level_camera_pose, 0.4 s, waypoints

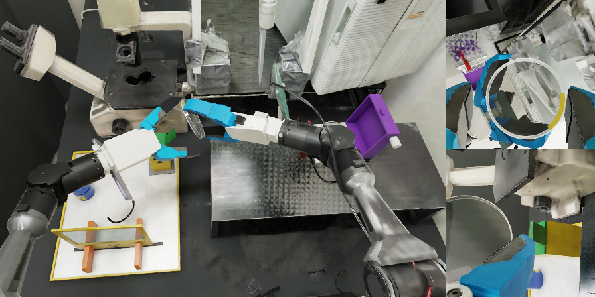R -33 589 429, -84 33 42, 38 93 3, 96. L -42 596 422, 78 19 60, -48 -42 77, 109. Camera 856, 5 86 51, 100 -6 0
R492647357416533542538593503096 L489649356578519560452458577109

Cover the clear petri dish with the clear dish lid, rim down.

R492647357416533543538592503093 L490649355578519560452458577125
